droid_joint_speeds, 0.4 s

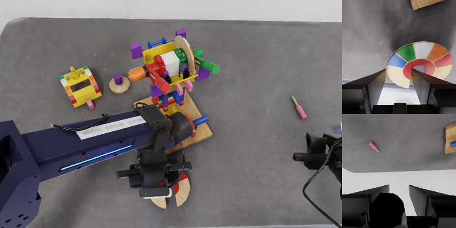R joints -5 34 45 -44 -3 -1, 234 -312 231, 82 0 -58, 3 100 3, 33. L joints -51 111 81 -65 11 120, 181 24 48, -25 -3 -97, 15 -99 -1, 40. Camera 8 -2 700, 51 -2 -86, 0 -100 2

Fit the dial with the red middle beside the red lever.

[0.00, 0.00, 0.00, 0.00, 0.00, 0.00, 0.61, 0.00, 0.01, 0.00, 0.01, 0.00, 0.00, 1.00]
